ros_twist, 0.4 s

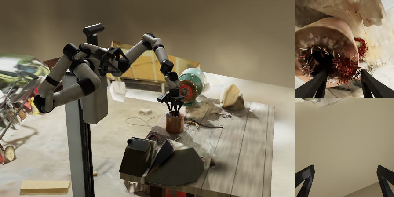R 277 -261 423, 93 0 -38, 13 94 31, 89. L 449 43 106, 0 -1 -100, -84 54 0, 48. Camera 895 -1664 819, -31 89 -34, 94 33 0

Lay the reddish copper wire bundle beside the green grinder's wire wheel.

right_twist: {linear: {x: 0.000, y: 0.000, z: 0.000}, angular: {x: 0.00, y: 0.00, z: 0.00}}
right_gripper: {position: 0.089}
left_twist: {linear: {x: -0.001, y: 0.000, z: 0.001}, angular: {x: -0.01, y: -0.01, z: 0.01}}
left_gripper: {position: 0.000}
